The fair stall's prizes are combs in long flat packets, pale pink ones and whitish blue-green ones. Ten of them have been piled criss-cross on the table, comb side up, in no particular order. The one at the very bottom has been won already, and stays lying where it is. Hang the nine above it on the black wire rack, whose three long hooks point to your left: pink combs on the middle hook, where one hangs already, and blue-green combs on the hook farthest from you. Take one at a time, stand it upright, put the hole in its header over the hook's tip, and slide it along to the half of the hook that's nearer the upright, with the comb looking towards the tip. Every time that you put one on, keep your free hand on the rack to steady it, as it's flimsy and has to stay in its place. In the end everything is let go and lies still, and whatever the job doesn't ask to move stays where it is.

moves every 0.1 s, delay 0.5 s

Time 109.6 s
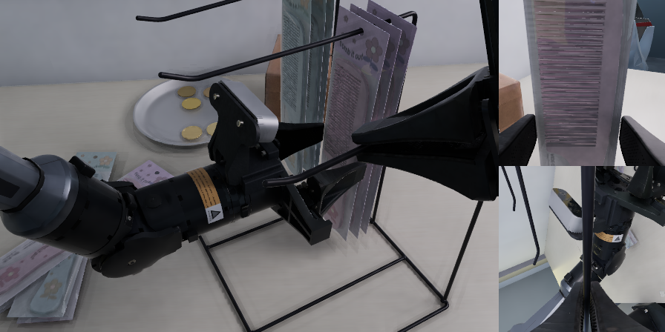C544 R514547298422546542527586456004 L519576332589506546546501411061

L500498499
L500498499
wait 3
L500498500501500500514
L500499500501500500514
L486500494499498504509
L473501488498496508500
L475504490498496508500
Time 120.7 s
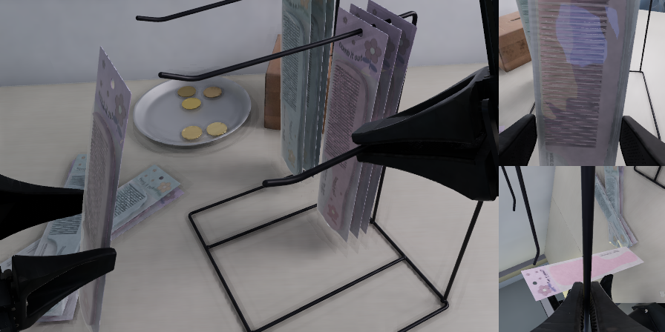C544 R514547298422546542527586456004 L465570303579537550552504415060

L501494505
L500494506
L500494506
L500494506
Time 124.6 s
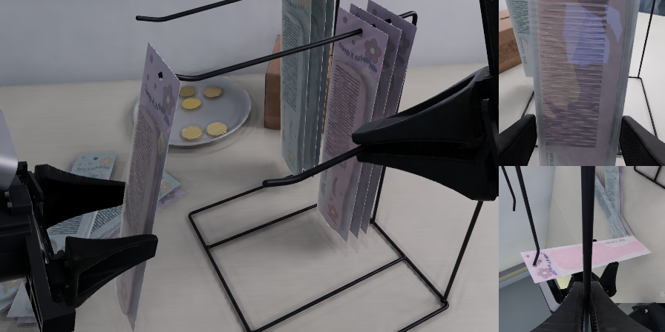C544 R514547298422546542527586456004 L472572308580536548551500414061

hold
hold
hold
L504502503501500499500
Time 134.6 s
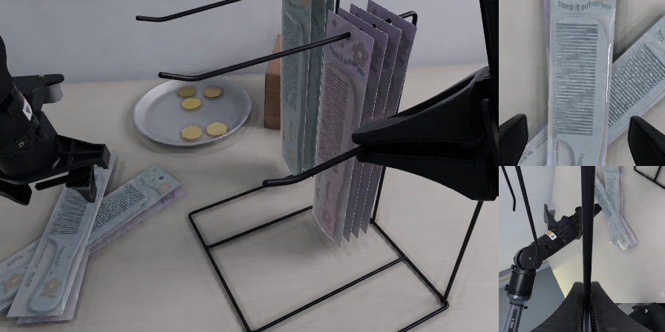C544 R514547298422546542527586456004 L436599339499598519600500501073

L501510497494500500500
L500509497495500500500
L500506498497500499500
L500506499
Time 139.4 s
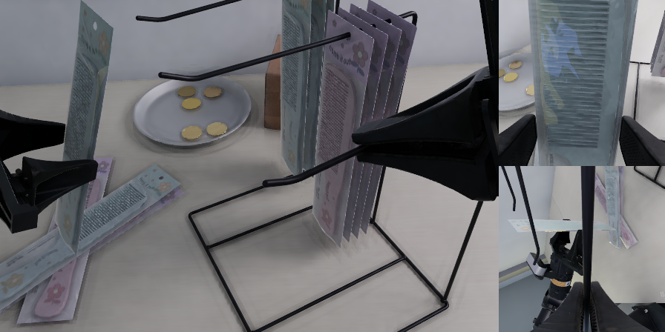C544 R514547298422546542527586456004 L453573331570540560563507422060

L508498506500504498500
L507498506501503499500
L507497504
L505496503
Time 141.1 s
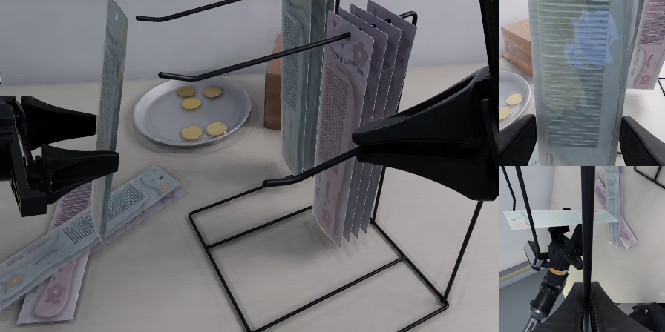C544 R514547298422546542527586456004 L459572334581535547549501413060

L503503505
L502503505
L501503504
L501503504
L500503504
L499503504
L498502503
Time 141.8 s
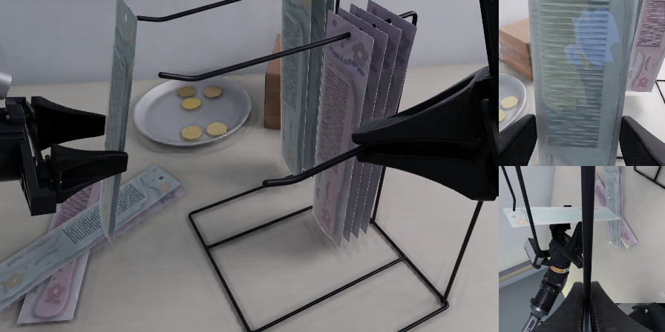C544 R514547298422546542527586456004 L461573334582534545548500412060

L498502503
L497502503
L498502503
L498502502
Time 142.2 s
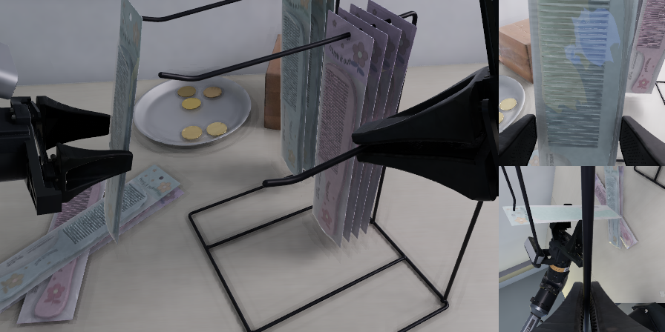C544 R514547298422546542527586456004 L462573334583534545548500412060

L498501502
hold
hold
hold
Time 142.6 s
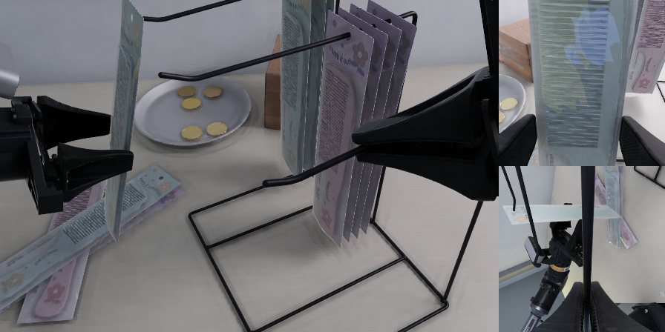C544 R514547298422546542527586456004 L462573335582534546548500412060

L501501500
L502501500
L503501501
L504501501
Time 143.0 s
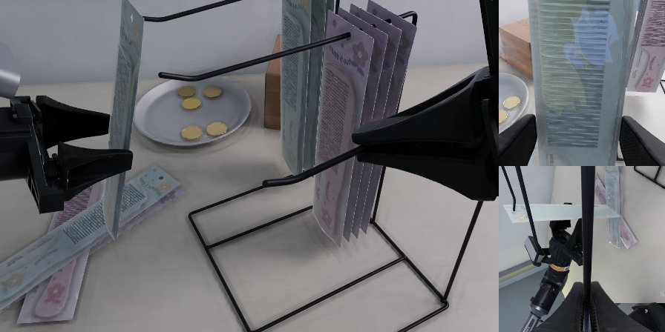C544 R514547298422546542527586456004 L461574335582535546549501413060

L505502502
L505502502
L506502503
L507501503
L505501502
L503500501
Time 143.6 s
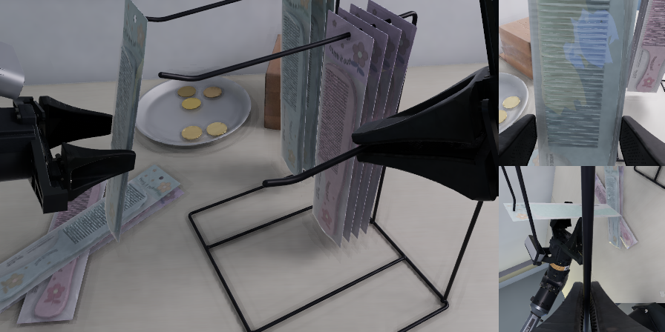C544 R514547298422546542527586456004 L462574336581535547549501413060

hold
hold
hold
L505501502500500499500
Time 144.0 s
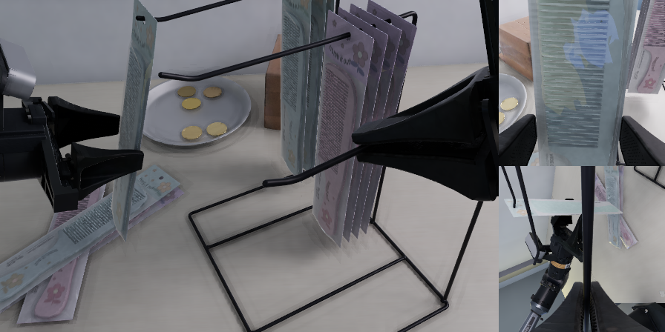C544 R514547298422546542527586456004 L464575336581535547549501413060

L509503504501500498500
L512503507501500497500
L514503508502501496500
L517501509503501495500
L519499509503501494500
L525499511503502493500
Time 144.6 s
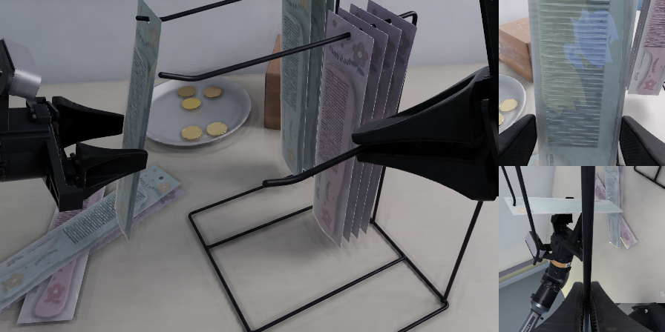C544 R514547298422546542527586456004 L465575337582534547549501413060

L530498514504502492500
L536497517505502491500
L538497519505502491500
L533496516504502492500
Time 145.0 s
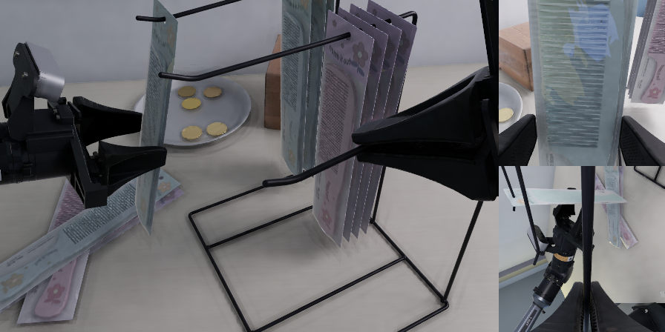C544 R514547298422546542527586456004 L470576340583531547549501413060

L533495516504502492500
L535495516504502492500
L532495515504502492500
L529494513503502493500
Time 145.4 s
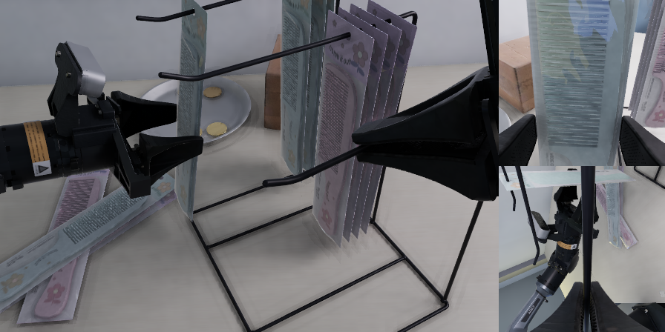C544 R514547298422546542527586456004 L481577346586521546547500412060

L524494511503502494500
L521494510502501495500
L518495508502501496500
L515495506502501497500
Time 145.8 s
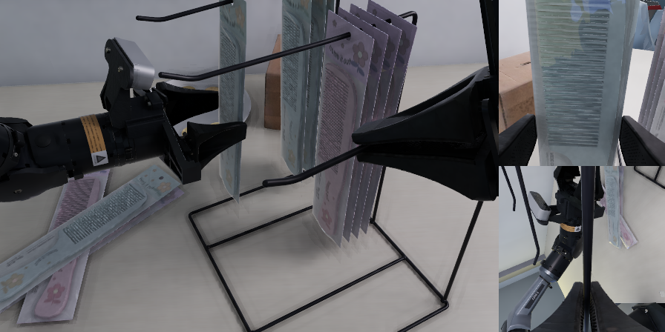C544 R514547298422546542527586456004 L491577351588514545546500411060

L512495505501501497500
L510496504
L509497503
L508497503
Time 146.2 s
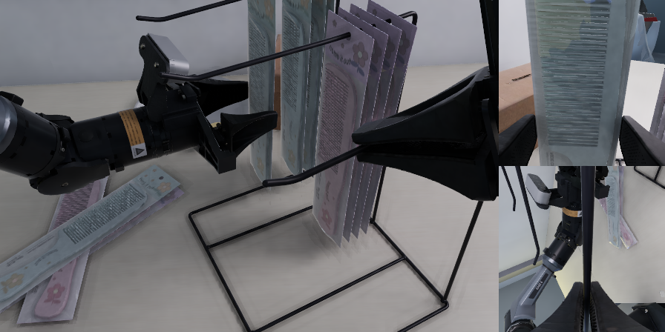C544 R514547298422546542527586456004 L499577355589508545545501411060

L508497503500501498500
L507497503
L504497502
L502497500
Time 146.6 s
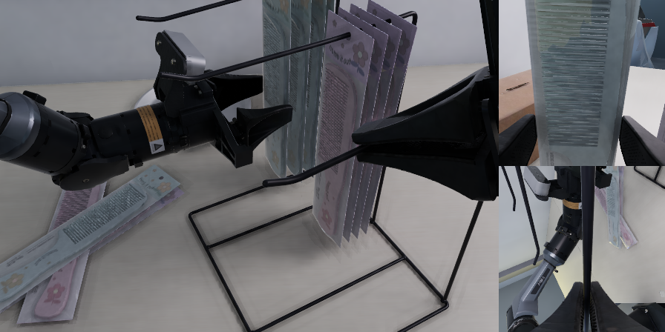C544 R514547298422546542527586456004 L503576356590506544544501410060

L501497500
L501497500
L501497499
L501497499
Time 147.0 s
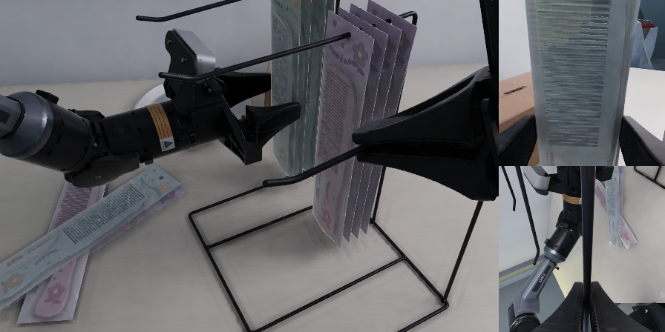C544 R514547298422546542527586456004 L506576357590505544544502410060

L500498499
L500498499
L500498499
L500498500
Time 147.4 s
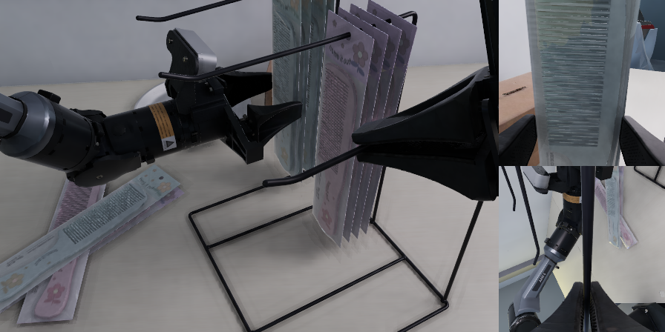C544 R514547298422546542527586456004 L506576358590505544544501410060

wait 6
L500498500500500500514
L500498500500500500514
L487500494498496504509
L475501488496493507500
L463506484495489511500
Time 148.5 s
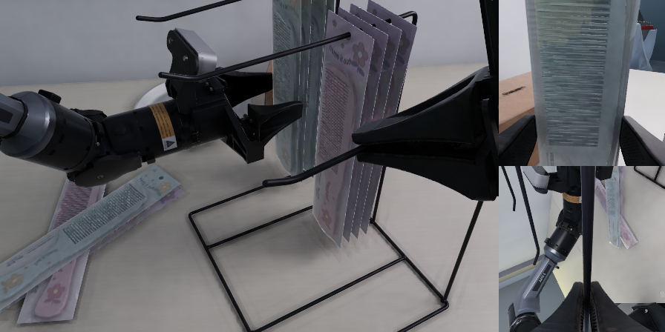C544 R514547298422546542527586456004 L506576358590504543543500410060

L457512485494486514500
L459514489495487514500
L458515489495486515500
L457516488495486517500
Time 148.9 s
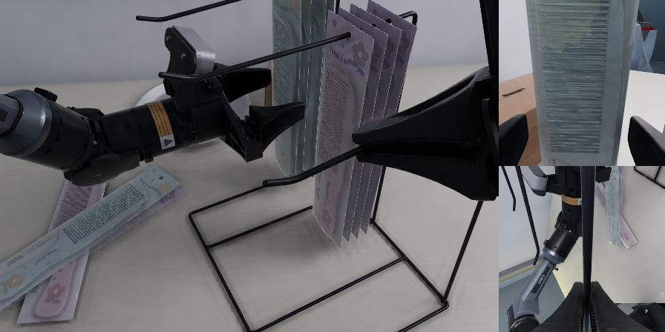C544 R514547298422546542527586456004 L505574356590505544544500410073

L462516489495488515500
L461518489495487516500
L457519488494486518500
L464517490495489515500
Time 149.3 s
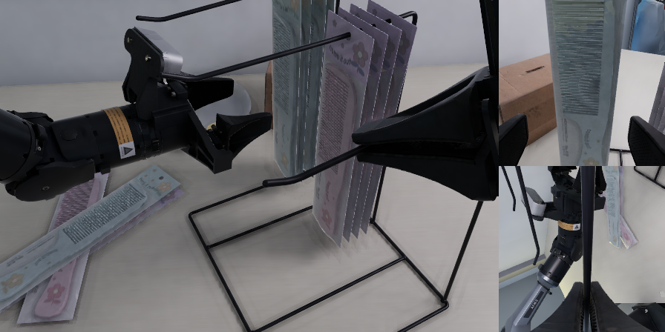C544 R514547298422546542527586456004 L494574351583517554554502416073

L463519489494489516500
L460521488493489518500
L467519490493491515500
L465521489491490517500
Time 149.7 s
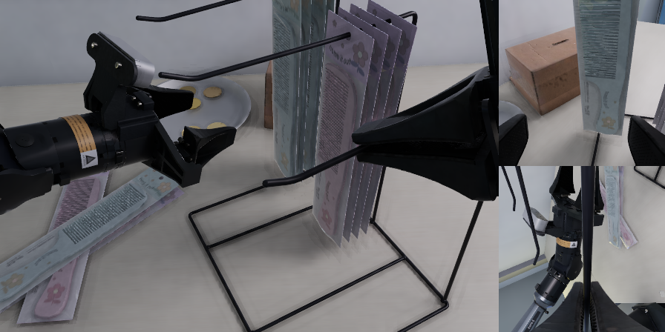C544 R514547298422546542527586456004 L483576347571530563564508424073

L462523488489489519500
L457526487486489521500
L457528485484490521500
L461528485481491520500
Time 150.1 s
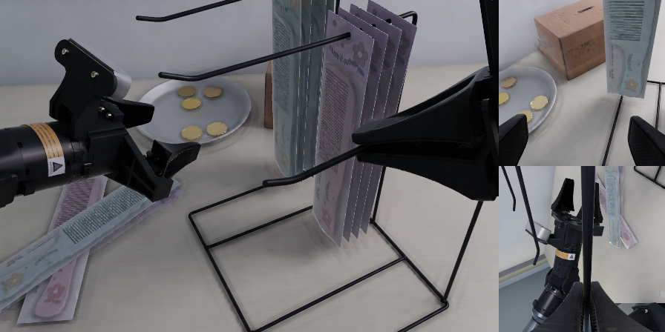C544 R514547298422546542527586456004 L472579344558543569571516431073

L463526487480491519500
L467523490478492516500
L471521491477494513500
L480517492482496509500
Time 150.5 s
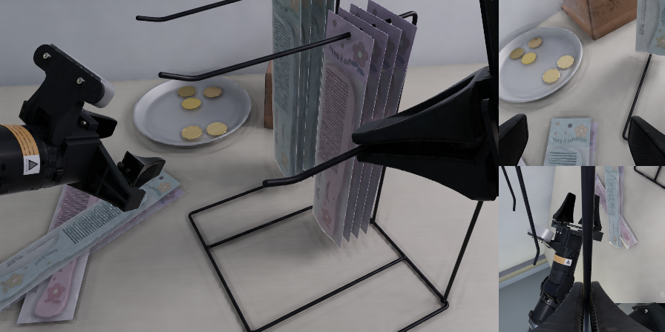C544 R514547298422546542527586456004 L461583342541559570575523438073

L484520491481497506500
L485521491481498506500
L487520492481499505500
L489519491481499504500
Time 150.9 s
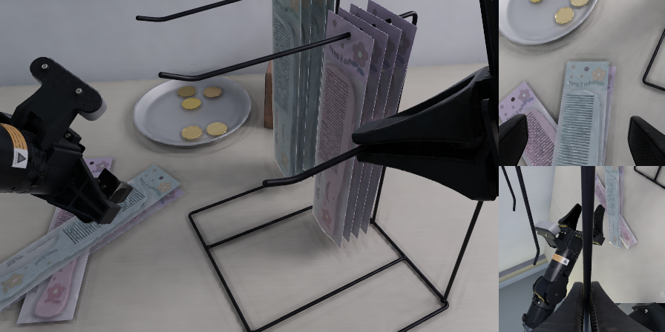C544 R514547298422546542527586456004 L451589339522577560576525440073

L490518492482499503500
L491517492482500502500
L492515492484500501500
L494515491484501500500
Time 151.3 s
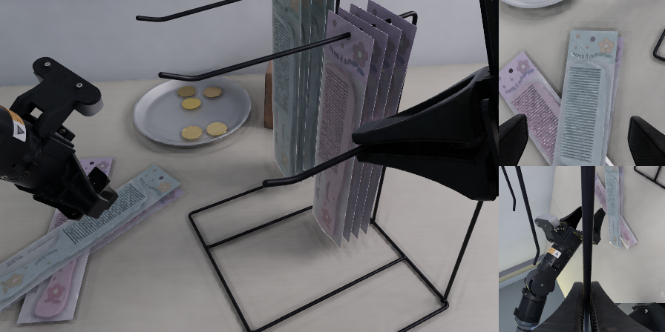C544 R514547298422546542527586456004 L447593339515587546577519439073

L495515491483501500500
L496513492486501500500
L496510492490501500500
L497508493494501501500
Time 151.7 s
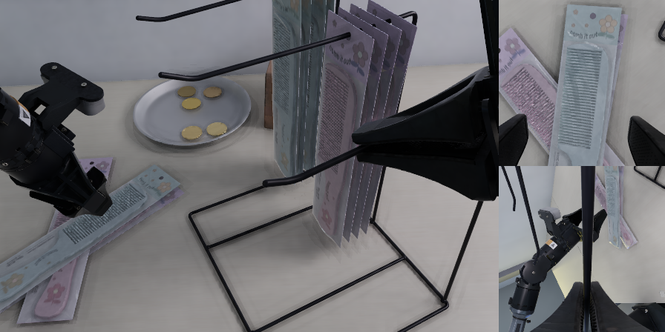C544 R514547298422546542527586456004 L445596338513594533578511438073

L497507493495501501500
L497507494496501501500
L496508493496501501500
L497506494496501501500
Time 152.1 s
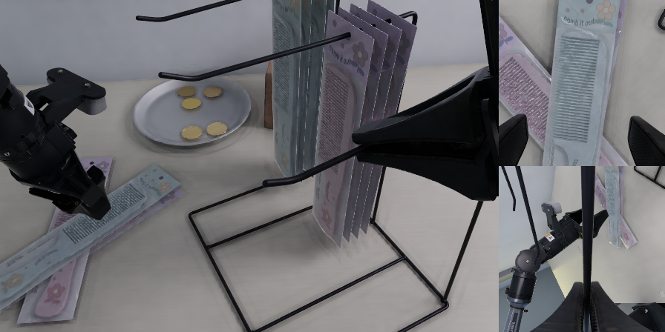C544 R514547298422546542527586456004 L444598338514597521578502438073

L498504496
L499503497
hold
hold
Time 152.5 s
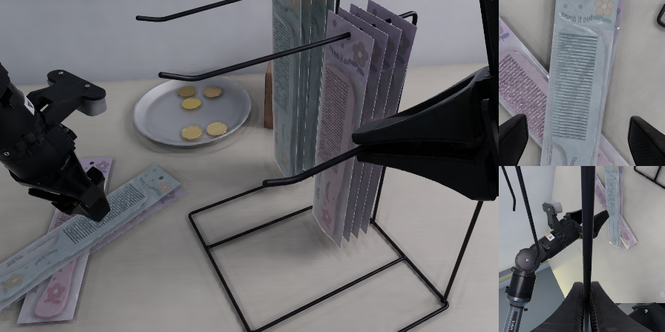C544 R514547298422546542527586456004 L444598337514597519578501437073

hold
L498506500497501503500
L496513499493503506500
L493519498490504509500
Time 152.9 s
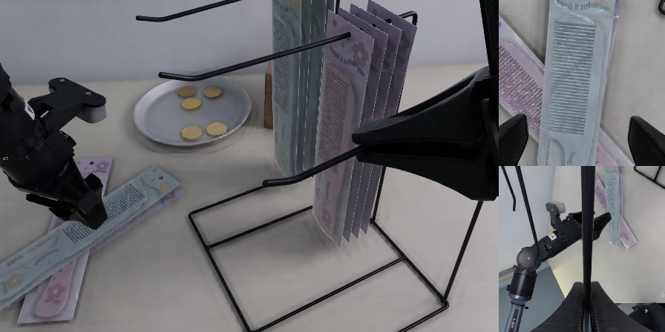C544 R514547298422546542527586456004 L443600336513598516577500437073

L491520497489505510500
L493518496490504509500
L496515496493504507500
L498512497495503505500
L499510498497502504500
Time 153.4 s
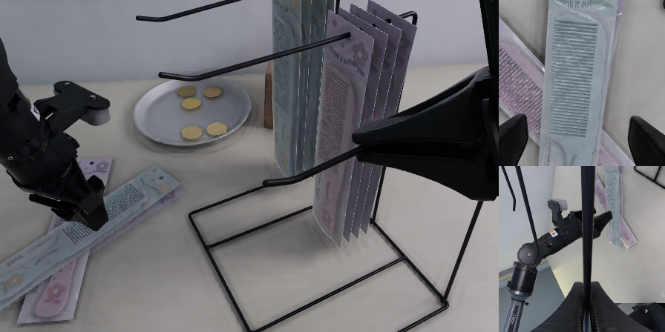C544 R514547298422546542527586456004 L443602336511599512576499436073

L499509499497502504500
L499506499498501503500
L500506499
L500507499
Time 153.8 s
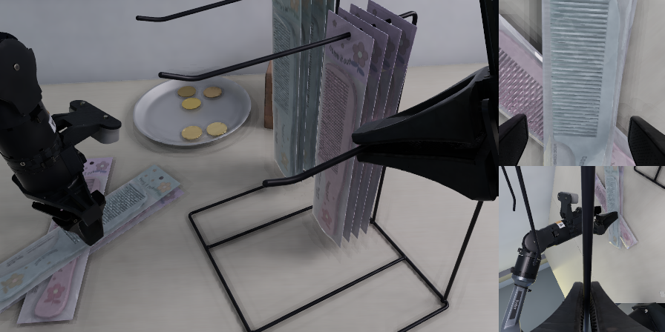C544 R514547298422546542527586456004 L440608336503600501574499433073

L500505499
L501504499
L501503499
L501502499501501501495
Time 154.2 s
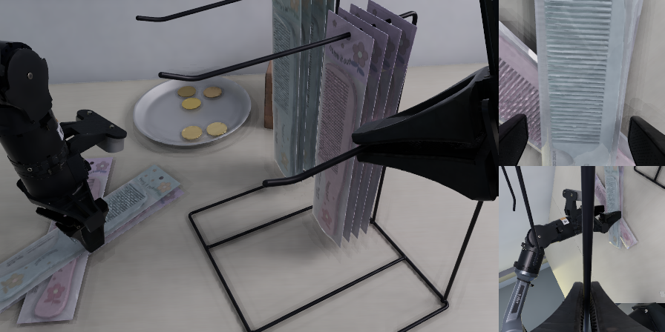C544 R514547298422546542527586456004 L440611335501600498573498432073

L501502499501501501495
L500502499501501501490
L500502498500501501490
L500502498500500501490
L500502497499500501490
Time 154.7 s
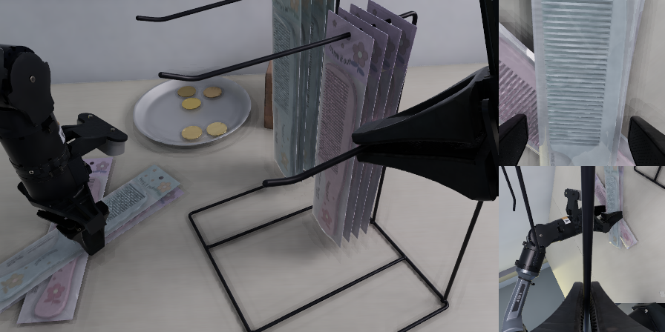C544 R514547298422546542527586456004 L440612335500600497573498432072

L500502497499500500490
L500501497499500500495
L500501497499500500495
L500501498499500500495
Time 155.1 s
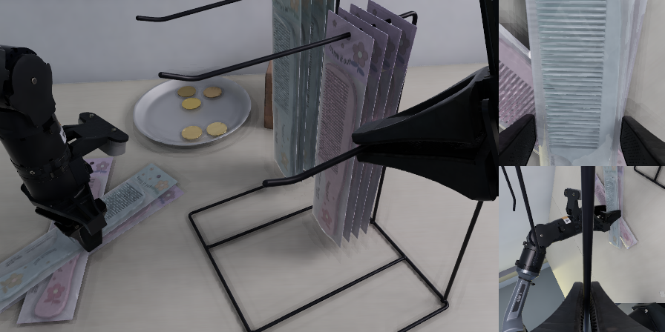C544 R514547298422546542527586456004 L440612336499600499573500431061

L500501498499500500505
L500501498
L500501498
L500501498
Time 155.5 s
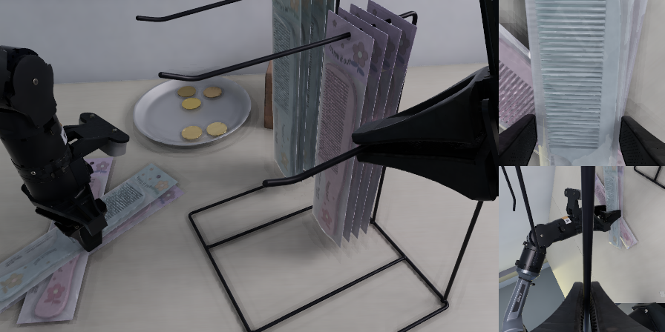C544 R514547298422546542527586456004 L440612336499600499573500431060

hold
L499490498504500500500
L497480498509501500500
L497469499516501500500
L497458507523502500500
L499455511528503500500
L500456512529504500500
L502459511529505498500
L503460511529506497500
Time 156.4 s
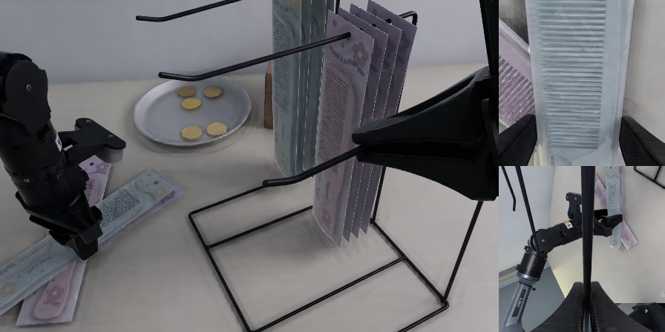C544 R514547298422546542527586456004 L439611332499600500572501431060

L505461511529506495500
L507462511529506493500
L509462511529507491500
L510462510528507489500
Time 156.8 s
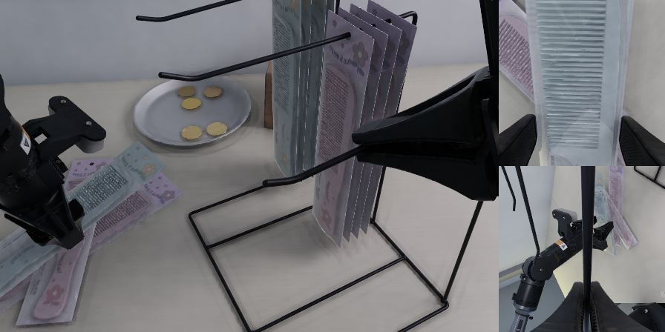C544 R514547298422546542527586456004 L438601331498597523570518430060

L512462509527508487500
L511462509526508485500
L512462509524508483500
L512462509522508481500
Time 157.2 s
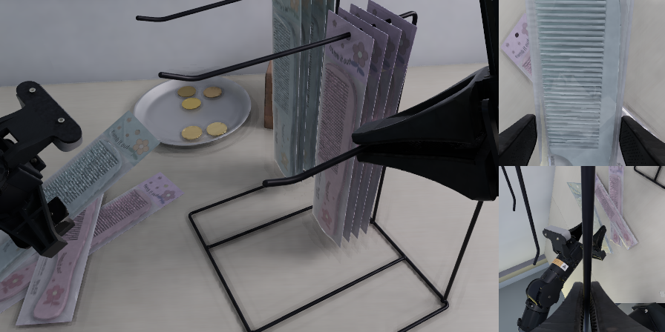C544 R514547298422546542527586456004 L438593330505588548566533433060

L515463507518510479500
L517464505515512478500
L519467504511513477500
L519469504508513477500
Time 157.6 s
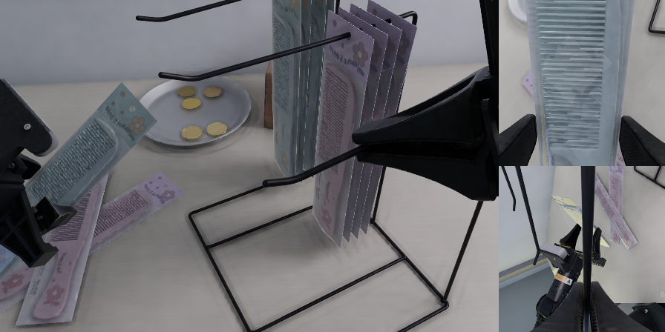C544 R514547298422546542527586456004 L441585330521571567566540437060

L520474504503514478500
L519479504500515479500
L518481507498516480500
L518481509497517481500
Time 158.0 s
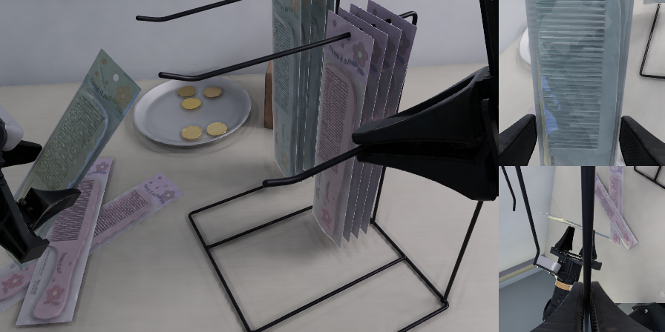C544 R514547298422546542527586456004 L445579330539556573567536436060

L512483508499512487500
L510486508499510489500
L508488508499509491500
L508488509499509492500
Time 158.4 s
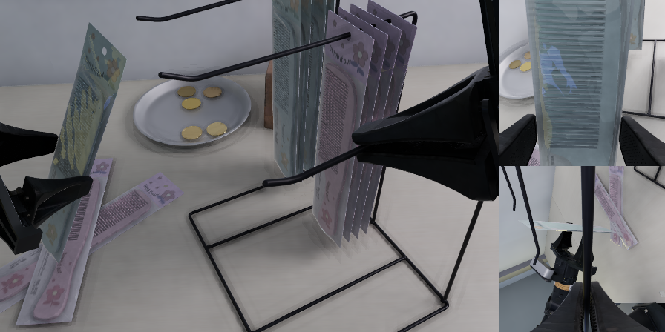C544 R514547298422546542527586456004 L450576330561545565564520426060

L508489509501507494500
L507490510502505496500
L506490511503503497500
L505489510503502497500
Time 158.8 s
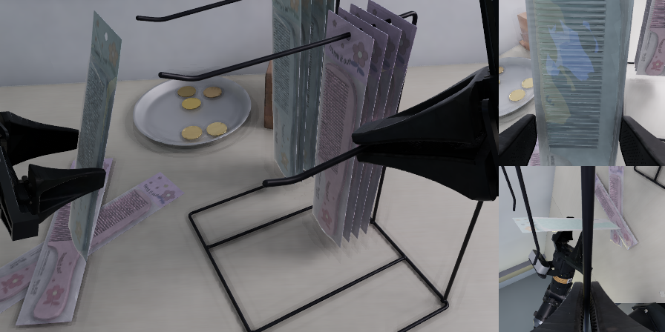C544 R514547298422546542527586456004 L455575330575539553556505417060

L505489508503502498500
L503488507504501498500
L502487507504501498500
L501487507504501498500
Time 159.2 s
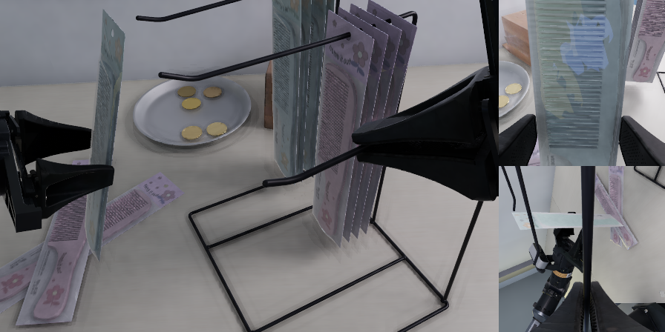C544 R514547298422546542527586456004 L457575331580537547551499414060

L500487507504501498500
L500487508504501498500
L500490506503500499500
L499494504
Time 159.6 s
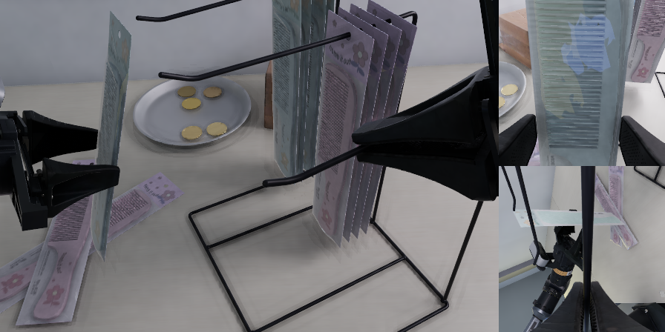C544 R514547298422546542527586456004 L458576332581537546550499413060

L499497502
L499498501
hold
hold
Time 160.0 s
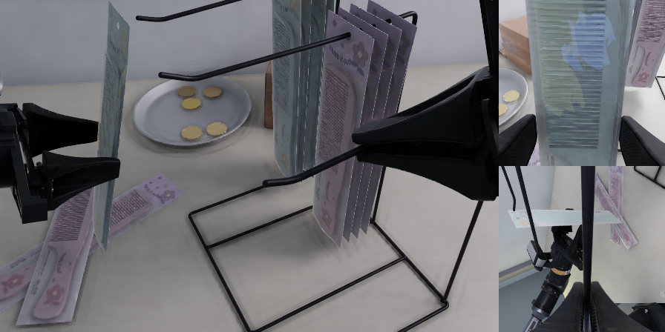C544 R514547298422546542527586456004 L459574333582534546549500413060

L502499501
L505500502
L507500503
L508501504
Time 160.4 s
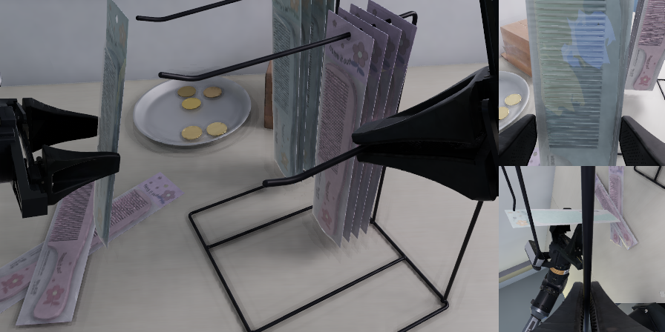C544 R514547298422546542527586456004 L459573334582534546549500413060

L506502504
L504503503
L503504503
L502505502
L501505502
L501505501
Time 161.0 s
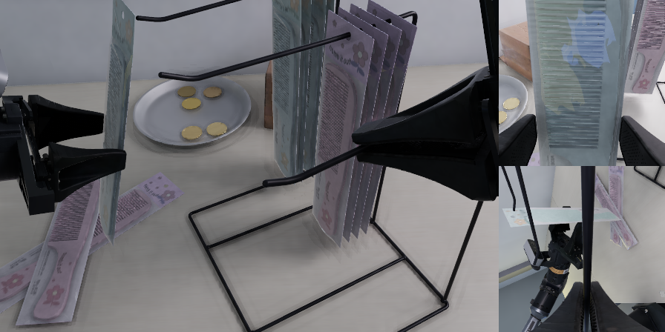C544 R514547298422546542527586456004 L461572334582533546549501413060

L501505501
L501504501
L501502500
L500501500
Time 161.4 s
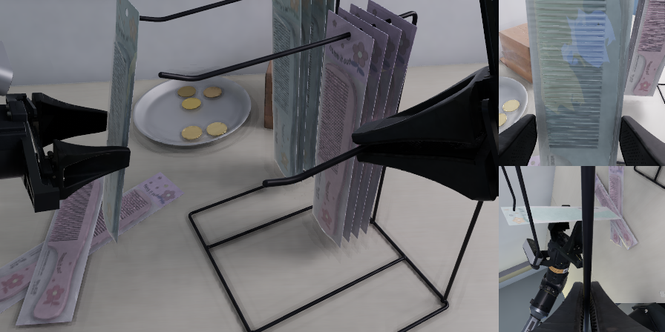C544 R514547298422546542527586456004 L461572334582533547549501413060

hold
hold
L501501500
L503501501
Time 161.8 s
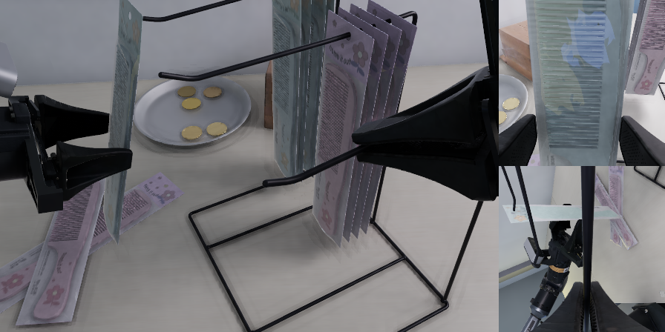C544 R514547298422546542527586456004 L461573335582534547550500413060

L504502501
L504501502
L504501503
L504501503
L505501503
L506501504
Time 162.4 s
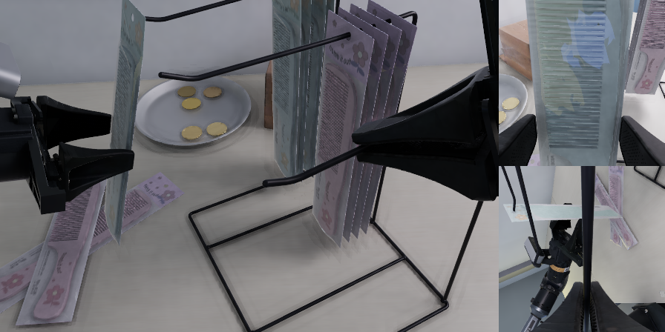C544 R514547298422546542527586456004 L462573335582534547550500413060

L505500503
L502500502
hold
hold
